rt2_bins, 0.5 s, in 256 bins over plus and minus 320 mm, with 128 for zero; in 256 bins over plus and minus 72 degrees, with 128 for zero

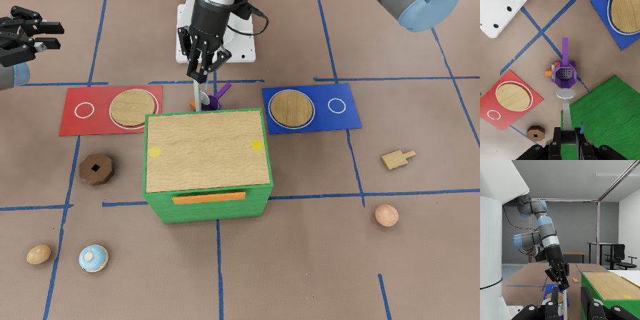R 350 -310 342, 1 100 0, 100 -1 1, 36. L 354 -42 225, 32 -27 -91, 65 76 0, 24. Camera 844 2 810, -41 7 -91, 6 100 4

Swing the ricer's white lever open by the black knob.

0 128 128 128 128 128 128 150 144 114 122 128 128 128 255
